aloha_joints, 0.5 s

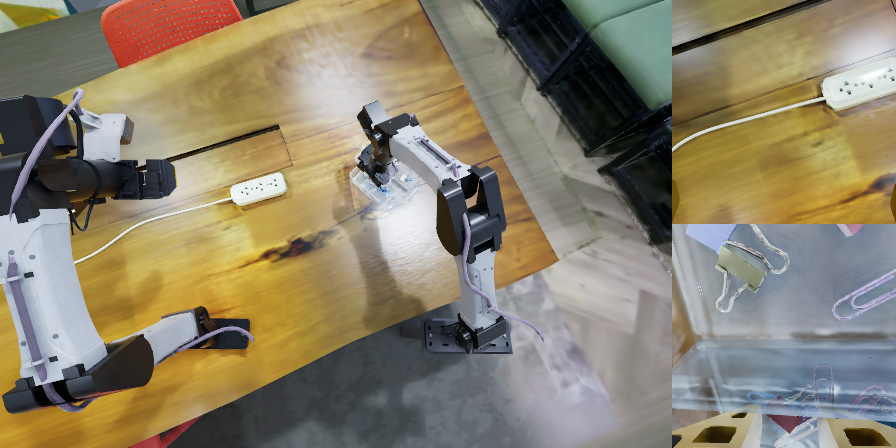R joints 26 133 105 -57 -4 72, 414 -91 19, 6 11 -99, -71 -69 -12, 24. L joints 14 77 98 -85 7 12, 270 356 312, 47 -1 -88, 1 -100 1, 94. Camera 14 -1 855, 30 1 -95, 1 -100 0
[0.236, 1.338, 1.712, -1.479, 0.124, 0.203, 1.00, 0.454, 2.313, 1.836, -0.997, -0.071, 1.263, 0.25]

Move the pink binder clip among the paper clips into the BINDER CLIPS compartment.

[0.236, 1.338, 1.712, -1.479, 0.124, 0.203, 1.00, 0.463, 2.336, 1.841, -0.994, -0.065, 1.268, 0.20]
